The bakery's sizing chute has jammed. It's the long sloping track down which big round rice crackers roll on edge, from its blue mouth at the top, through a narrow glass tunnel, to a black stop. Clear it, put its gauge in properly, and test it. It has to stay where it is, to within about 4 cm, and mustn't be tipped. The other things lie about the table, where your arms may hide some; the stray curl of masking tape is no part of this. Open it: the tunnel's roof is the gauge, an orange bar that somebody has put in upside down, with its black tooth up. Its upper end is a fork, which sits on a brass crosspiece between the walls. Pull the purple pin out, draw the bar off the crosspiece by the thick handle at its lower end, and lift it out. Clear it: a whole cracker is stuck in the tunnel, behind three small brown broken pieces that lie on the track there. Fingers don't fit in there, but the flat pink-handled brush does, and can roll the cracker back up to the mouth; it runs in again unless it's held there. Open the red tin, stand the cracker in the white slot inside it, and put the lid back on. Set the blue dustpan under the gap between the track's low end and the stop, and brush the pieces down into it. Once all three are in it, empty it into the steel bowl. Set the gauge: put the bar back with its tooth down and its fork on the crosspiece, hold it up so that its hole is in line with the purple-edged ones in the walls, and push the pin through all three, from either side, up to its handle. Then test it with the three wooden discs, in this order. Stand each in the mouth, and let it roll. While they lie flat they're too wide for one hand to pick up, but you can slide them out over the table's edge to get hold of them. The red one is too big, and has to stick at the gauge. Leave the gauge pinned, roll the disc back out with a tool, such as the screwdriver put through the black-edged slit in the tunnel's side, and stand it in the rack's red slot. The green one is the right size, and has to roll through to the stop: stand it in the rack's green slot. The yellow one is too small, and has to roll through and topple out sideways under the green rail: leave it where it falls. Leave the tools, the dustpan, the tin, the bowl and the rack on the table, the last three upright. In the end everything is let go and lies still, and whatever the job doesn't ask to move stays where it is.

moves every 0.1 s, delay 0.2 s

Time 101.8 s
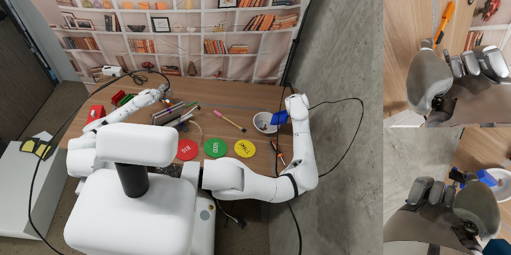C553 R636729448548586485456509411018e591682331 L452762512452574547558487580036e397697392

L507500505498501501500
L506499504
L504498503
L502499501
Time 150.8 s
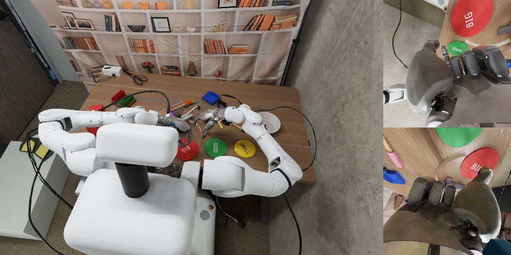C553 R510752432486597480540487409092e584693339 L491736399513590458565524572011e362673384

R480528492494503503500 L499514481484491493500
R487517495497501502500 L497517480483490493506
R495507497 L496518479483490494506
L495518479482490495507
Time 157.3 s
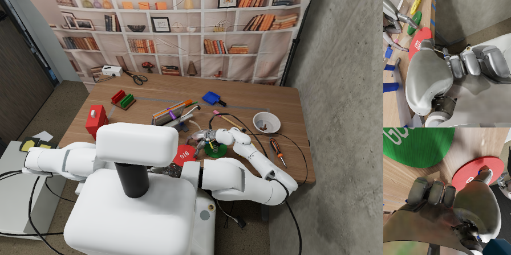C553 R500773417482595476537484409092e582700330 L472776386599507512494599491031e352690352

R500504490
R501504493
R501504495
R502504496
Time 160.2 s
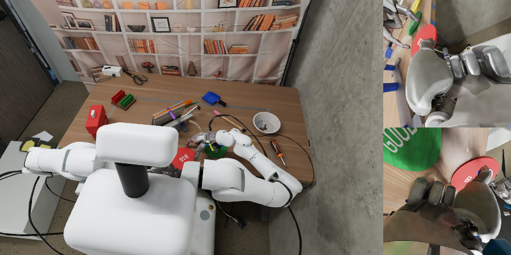C553 R501768412483595473537480409092e584696327 L472776386599507512494599491031e352690352

R520476520501510499500
R528482522500513498500
R529484521500513498500
R527485521500513498500
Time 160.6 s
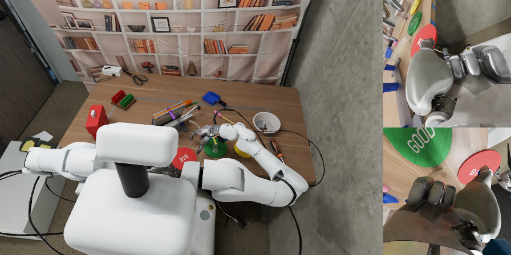C553 R509760418482595473524478406092e587691326 L472776386599507512494599491031e352690352

R528485520500513498500
R529484519499513498500
R530485520499513498500
R530485519500513497494
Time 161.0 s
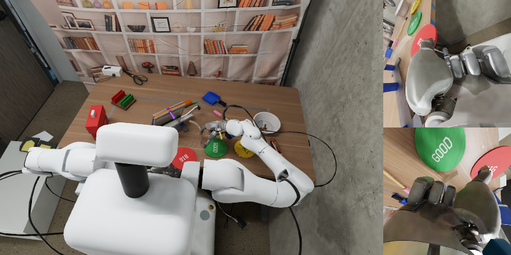C553 R521757424481595474506474404092e589687325 L472776386599507512494599491031e352690352

R531485518500513497494e500500497
R530484517500513497500e499503498
R531484517500513498500
R533484516500514497500
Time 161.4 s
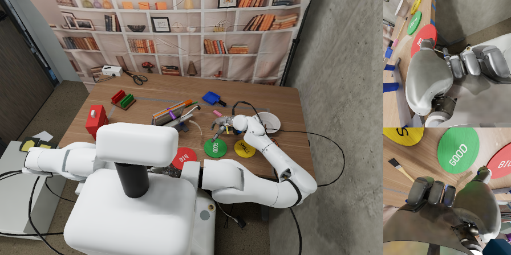C553 R534753429481595474487472405089e590685324 L472776386599507512494599491031e352690352

R533485515499513497500
R532485513499513497496
R534484514500513497500e499502503
R534485514500513496500e499503503
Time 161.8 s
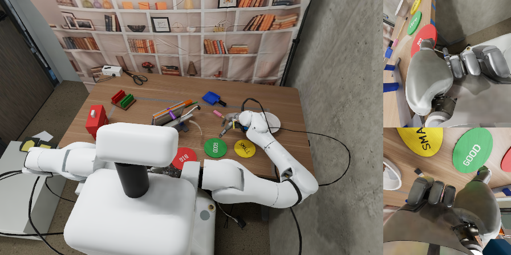C553 R547750433480595475469469410086e591684325 L472776386599507512494599491031e352690352

R533486512500513497500
R535486510500513496500
R536487509500513496500
R536487508500513495493
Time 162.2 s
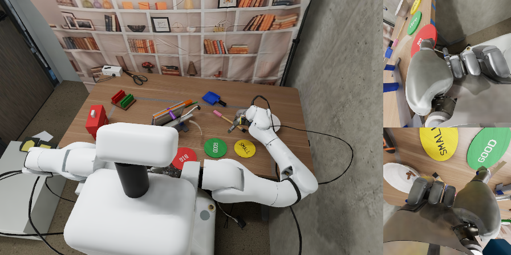C553 R561746436481595475451469418084e591684326 L472776386599507512494599491031e352690352

R536490505499512495493
R535490504499512495500e500500506
R536492502499512495500e499502506
R534494500499512495500
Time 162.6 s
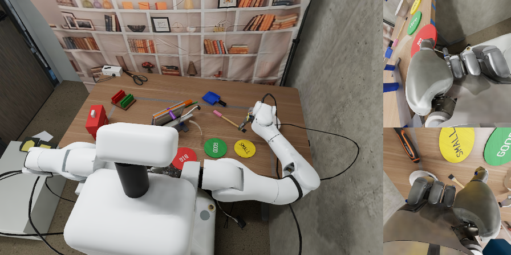C553 R576744437485596476435472429077e592681328 L472776386599507512494599491031e352690352

R535494500499512494500
R535497498498512494494
R534500495498511493494
R533502494498511493500
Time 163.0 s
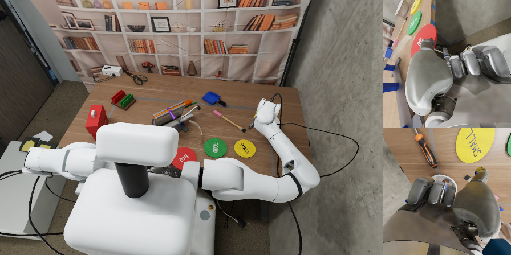C553 R591743435488596474422475442074e592680330 L472776386599507512494599491031e352690352

R531506493498511492500
R531510491497510491500
R526511491496509493500
R522515492496508492500
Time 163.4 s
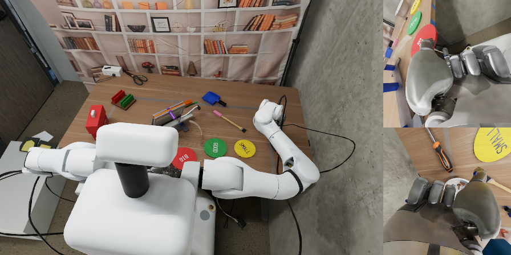C553 R604746431496596471412483456071e592680333 L472776386599507512494599491031e352690352

R518516495497507491500
R511519495496506493500
R509513497497505495500
R507510500499503496500
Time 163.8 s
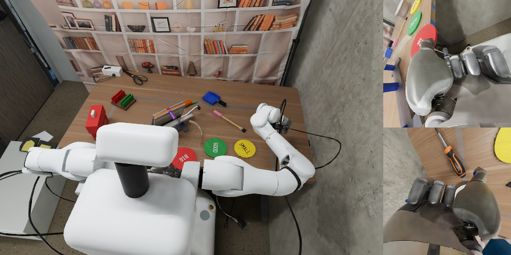C553 R612753426504594465406491466071e590682337 L472776386599507512494599491031e352690352

R506508502499502496500
R503508502499502496500
R502506502500502497500
R502505503500502498500
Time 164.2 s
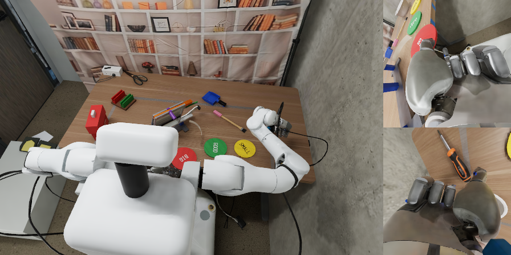C553 R615757425508592462405496470071e588685340 L472776386599507512494599491031e352690352

R503503503500502498500
R502503503500501497500
R502503503500501497500
R500502504
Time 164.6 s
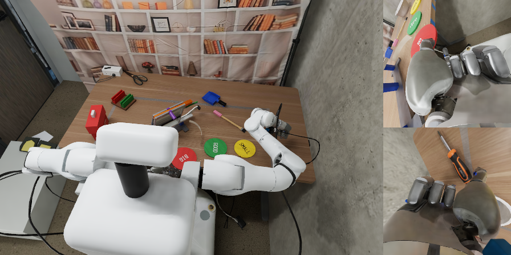C553 R617760424510591460404499473071e587687342 L472776386599507512494599491031e352690352

R500498505
R499496505
R499496505
R499497505
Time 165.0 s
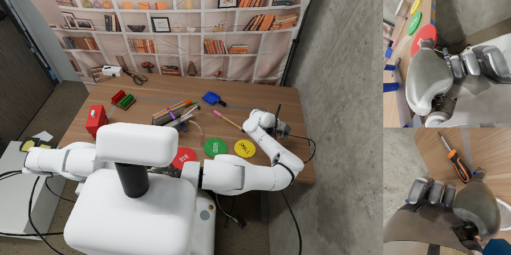C553 R617761424511591459404500474071e586687343 L472776386599507512494599491031e352690352

R499497505
R499497505
R499497506
R499496506
R499497504
R500497504
R500497503
R500498503
R500498503
R500497503
R500497503
R500498503
R500498503
R500497503
R500497503
R504509498501501500500 L509501507
R509521493500502500500 L517501514
R508529488 L523499519
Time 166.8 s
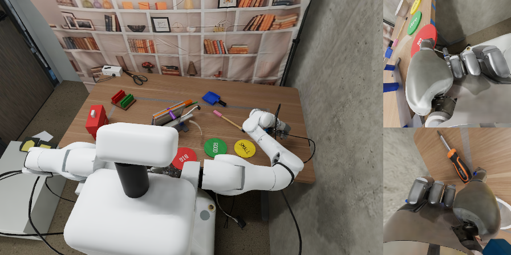C553 R617762425511591460404501474071e586689343 L473776386599508512493599491031e353691353

R506527489 L524498520501501499500
R503515494 L515499512
R501504499 L506498506
R500498503501500500460 L501500501501500500468
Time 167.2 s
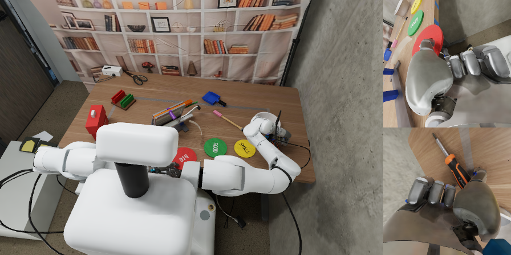C553 R619773419510590459403500475071e584692341 L481776393599507511494599491031e357695357

R500498503501500500460 L500500501500500500468
R500498503501500500460 L500501500500500500493
R500498503501500500469
R500498504501500500469
